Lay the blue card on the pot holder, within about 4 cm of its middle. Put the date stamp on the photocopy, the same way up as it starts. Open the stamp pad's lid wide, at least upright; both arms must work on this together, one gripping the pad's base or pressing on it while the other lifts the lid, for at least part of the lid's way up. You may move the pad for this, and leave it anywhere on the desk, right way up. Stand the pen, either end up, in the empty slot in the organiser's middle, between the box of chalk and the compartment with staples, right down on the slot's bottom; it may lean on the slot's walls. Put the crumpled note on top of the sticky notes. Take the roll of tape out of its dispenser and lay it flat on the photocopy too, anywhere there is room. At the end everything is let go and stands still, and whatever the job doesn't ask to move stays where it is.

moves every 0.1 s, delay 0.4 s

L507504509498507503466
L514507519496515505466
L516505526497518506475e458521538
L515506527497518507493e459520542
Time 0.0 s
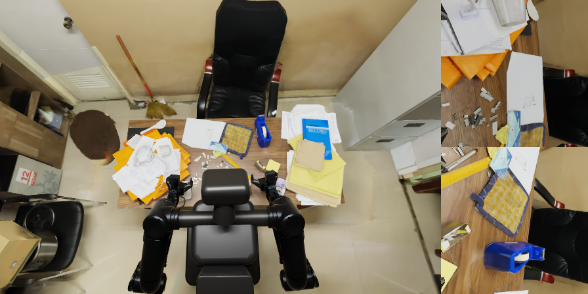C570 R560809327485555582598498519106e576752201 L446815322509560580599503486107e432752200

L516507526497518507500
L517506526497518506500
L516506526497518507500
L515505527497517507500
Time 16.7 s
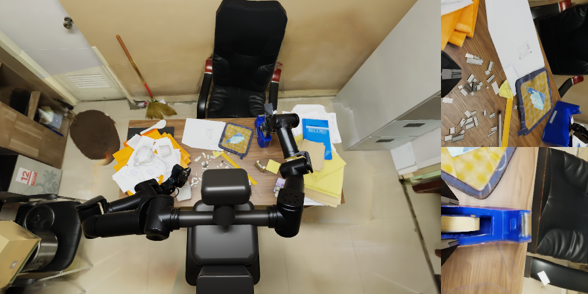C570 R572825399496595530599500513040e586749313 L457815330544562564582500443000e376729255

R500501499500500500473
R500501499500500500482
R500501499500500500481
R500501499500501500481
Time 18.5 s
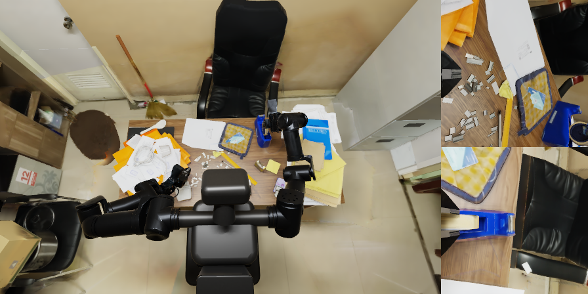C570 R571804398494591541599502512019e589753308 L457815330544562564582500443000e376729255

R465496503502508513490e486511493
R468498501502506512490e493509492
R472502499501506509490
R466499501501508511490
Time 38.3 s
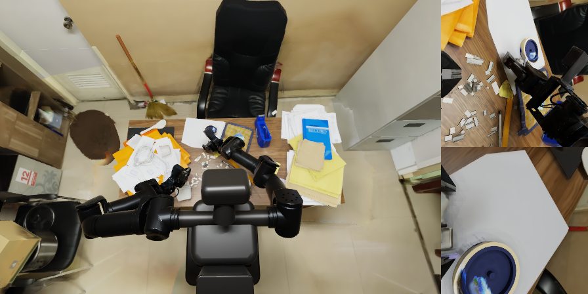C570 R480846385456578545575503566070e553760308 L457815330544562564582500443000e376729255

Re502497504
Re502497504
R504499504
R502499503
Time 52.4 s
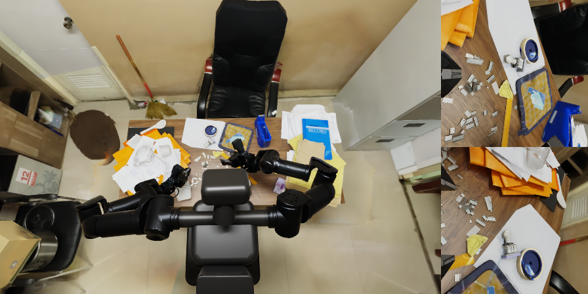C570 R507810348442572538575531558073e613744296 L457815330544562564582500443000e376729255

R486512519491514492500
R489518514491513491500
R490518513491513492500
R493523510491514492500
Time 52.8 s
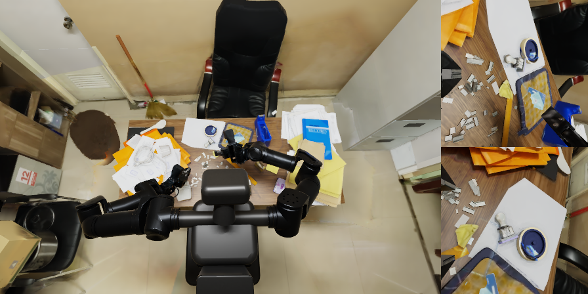C570 R501811359459583537589526538073e598749305 L457815330544562564582500443000e376729255

R494527508491514491500
R496528503491512492500
R497525501493510493500
R499521501494509494500
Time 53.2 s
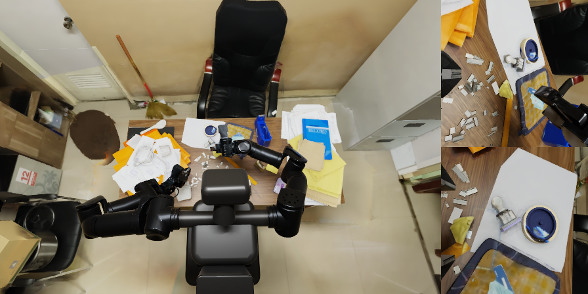C570 R498819365477592531597519516073e583753311 L457815330544562564582500443000e376729255

R499512499497505497500
R500510500497504498500
R501512500497504497500
R501511500497504496500
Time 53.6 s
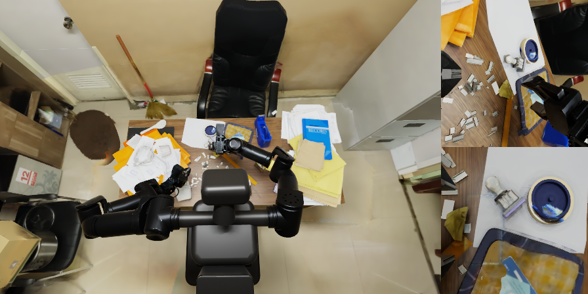C570 R497829366492597523600509498073e571755312 L457815330544562564582500443000e376729255

R500509500498504497500
R500507501498504498500
R501507500498503498500e493495505
R501507501498503498500e493494506
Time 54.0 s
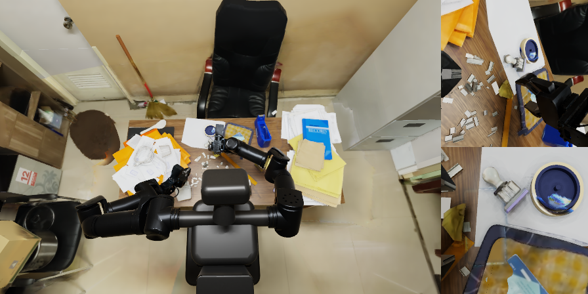C570 R497834366497598518600505491073e566755313 L457815330544562564582500443000e376729255

R502506503499502497500
R501504502
hold
hold
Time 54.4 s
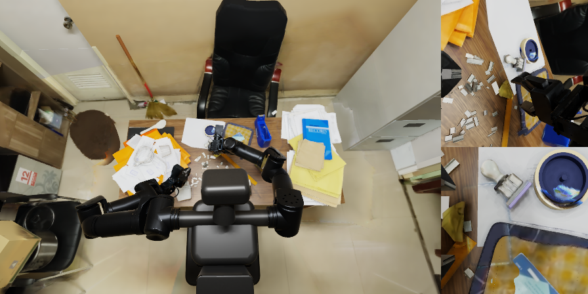C570 R496837366500599515599502486073e562755313 L457815330544562564582500443000e376729255

hold
hold
R500508501499500501500
R499515500499500502500
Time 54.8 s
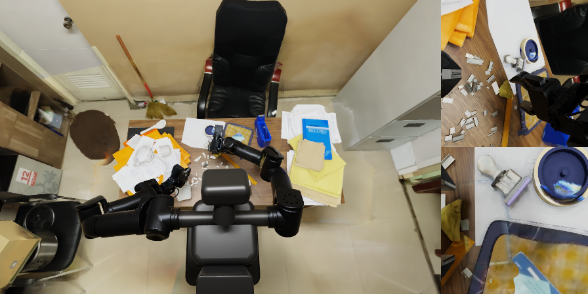C570 R496838366502599514599500485073e560754314 L457815330544562564582500443000e376729255

R501515499498500502500
R500513498
R501509498
R500507498499500501500
R500507499
R501508498
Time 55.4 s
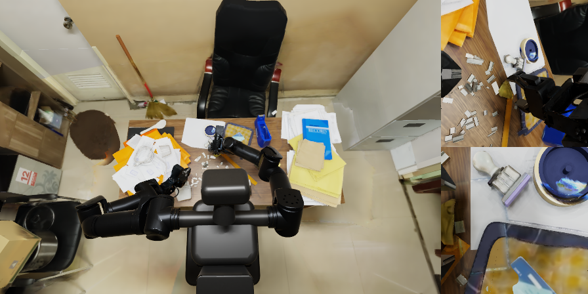C570 R496843367499599512599503484073e558754314 L457815330544562564582500443000e376729255

R500506498
R500507498
R501508498
R500505498500499500494
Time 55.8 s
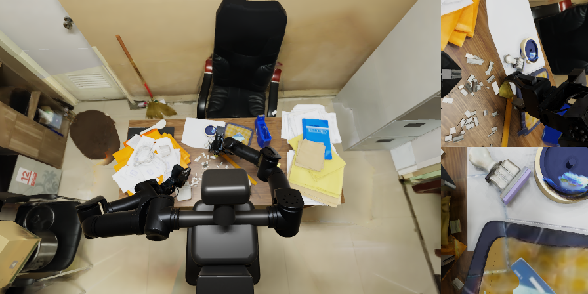C570 R496846367498599512599504484073e556754314 L457815330544562564582500443000e376729255

R500502498500499500494
R500501498499500500488
R501501498499500500488
R501501499500500500488
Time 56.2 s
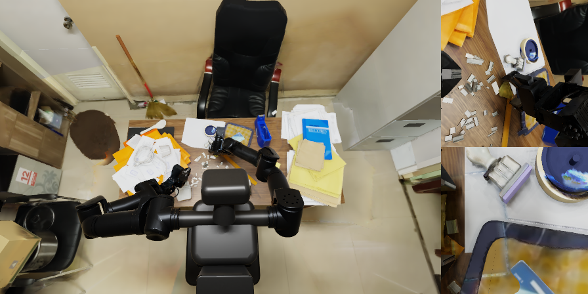C570 R496848367498599512599504484072e555754314 L457815330544562564582500443000e376729255

R500501499500500500488
R501501499500500500488
R501501499500500500488
R501501499500500500488
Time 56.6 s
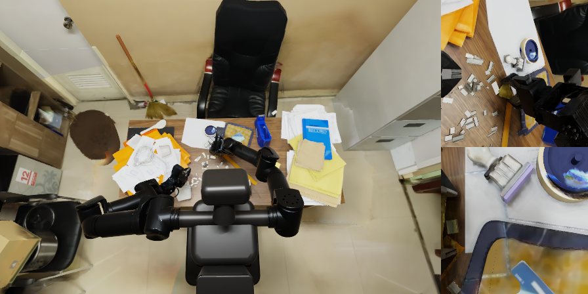C570 R496848367497599511599504484058e555754314 L457815330544562564582500443000e376729255

R501501500500500500494
R501501500500500500494
R501501500500500500494
R501500500500500500504
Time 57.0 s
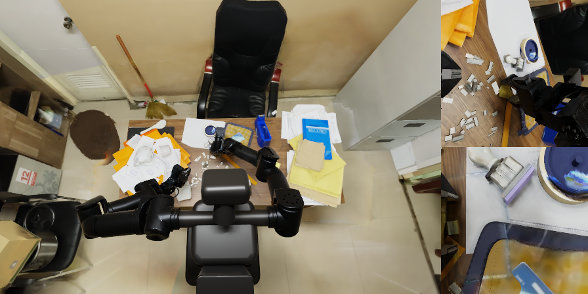C570 R496848367497599512599505485052e555754314 L457815330544562564582500443000e376729255

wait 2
R501488500500498500500
R501476499500496500500
R502457501500490501500
R504443502501484501500
R515445504502482501500
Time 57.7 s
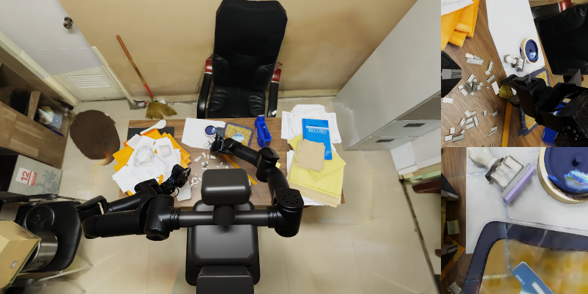C570 R496848366497599511599504485052e556754314 L457815330544562564582500443000e376729255

R523454501502481501500
R532473499501484500500
R534486498501487500500
R536493496501488500500
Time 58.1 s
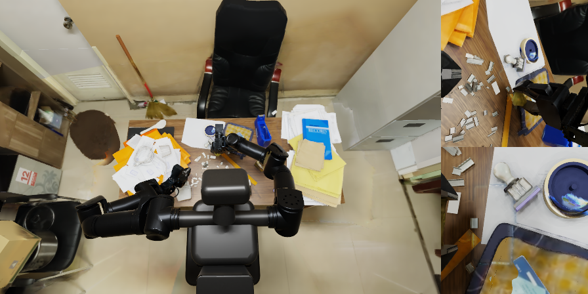C570 R498832364495599509600504502052e566751316 L457815330544562564582500443000e376729255

R522495498501492500500
R523496498501493499500
R528497493501490500500
R536498494501489500500
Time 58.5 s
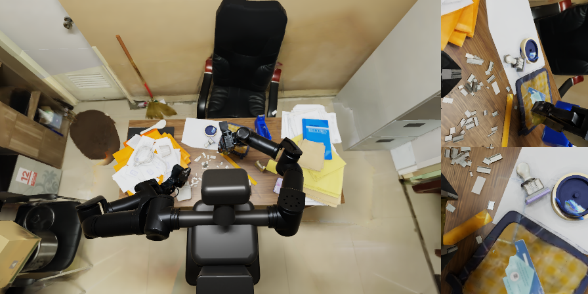C570 R511822362493599508597505525052e579745318 L457815330544562564582500443000e376729255

R524497496500493500500
R524497497500493499500
R529497494500489500500
R536497494501489500500e524494490
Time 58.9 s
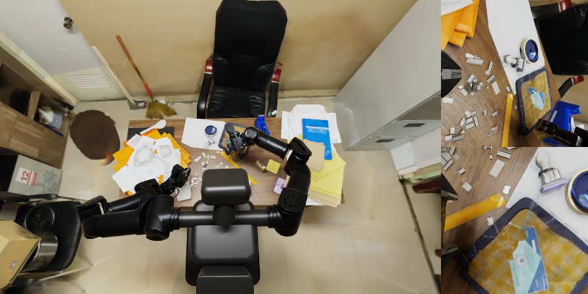C570 R522822359492599508593505538052e588743317 L457815330544562564582500443000e376729255

R524497497501493500500e516497492
R522498495500493500500
R528498492500490500500
R535497493501489500500
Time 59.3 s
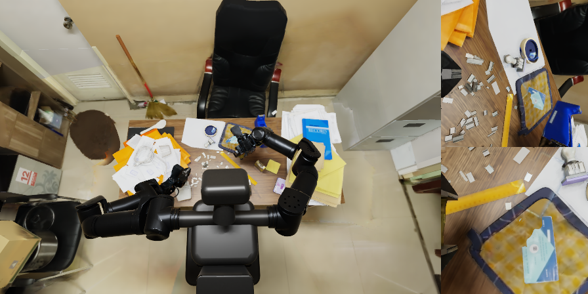C570 R534822356491599506586505550052e596740314 L457815330544562564582500443000e376729255

R523496497501493500500
R523496496500493500500
R528497494500489501500
R536497493501489500500
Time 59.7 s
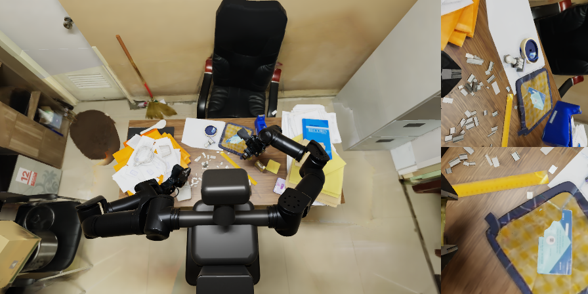C570 R546822353490599505579505561052e604737310 L457815330544562564582500443000e376729255

R524497495501493499500e517482493
R523497495501493499500e515482493
R529496495501489500500
R536497493500489500500
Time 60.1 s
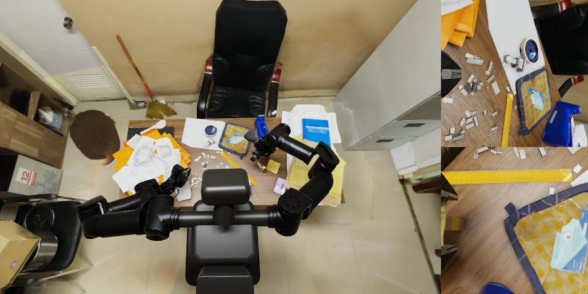C570 R557822350489599504570505571052e611733306 L457815330544562564582500443000e376729255

R523498495500493500500
R522502495501492500500
R527507494501488500500
R532510491499488499500
